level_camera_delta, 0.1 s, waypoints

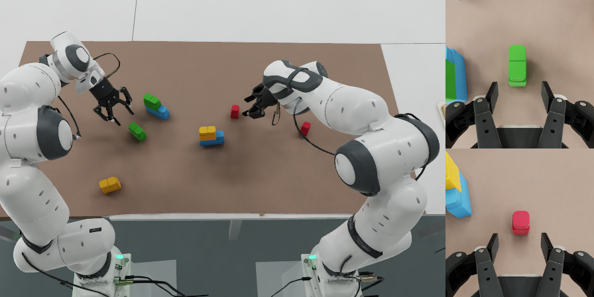R 109 1104 721, -63 77 11, 17 0 99, 61. L -346 1104 667, 48 76 -43, -67 0 -75, 61. Camera 1181, 2 90 44, 100 -2 0

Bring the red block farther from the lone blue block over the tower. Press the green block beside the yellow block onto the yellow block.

R484517504501499500500 L513519492501499500499
